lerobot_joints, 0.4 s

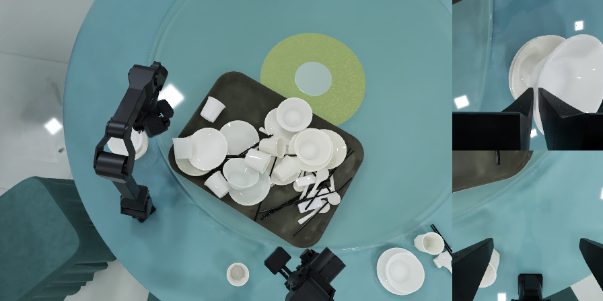R joints 0 69 66 -83 0 0, 189 -230 139, 8 0 -100, 0 -100 0, 82. L joints 34 101 78 -88 -15 132, 170 399 82, -44 1 -90, -88 18 43, 3. Camera 131 -35 1147, 17 18 -97, 71 -70 -1
{"right_j1.pos": 0.3, "right_j2.pos": 68.6, "right_j3.pos": 66.3, "right_j4.pos": -83.3, "right_j5.pos": 0.0, "right_j6.pos": -0.2, "right_grip.pos": 96, "left_j1.pos": 34.1, "left_j2.pos": 101.2, "left_j3.pos": 78.1, "left_j4.pos": -88.3, "left_j5.pos": -14.7, "left_j6.pos": 131.5, "left_grip.pos": 3}

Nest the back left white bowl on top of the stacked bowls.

{"right_j1.pos": 0.3, "right_j2.pos": 68.6, "right_j3.pos": 66.3, "right_j4.pos": -83.3, "right_j5.pos": 0.0, "right_j6.pos": -0.2, "right_grip.pos": 95, "left_j1.pos": 34.1, "left_j2.pos": 105.0, "left_j3.pos": 75.5, "left_j4.pos": -84.6, "left_j5.pos": -14.7, "left_j6.pos": 130.9, "left_grip.pos": 0}
